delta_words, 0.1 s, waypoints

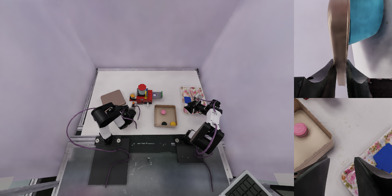R 327 804 411, -65 37 66, 71 1 70, 38. L -253 873 431, -49 15 86, 6 99 -13, 17. Camera 945, 1 86 51, 100 -1 0

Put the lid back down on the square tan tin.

R right 0 tipaway 0 open 1 L up 14 near 1 tipnear 1 tipright 1 close 17
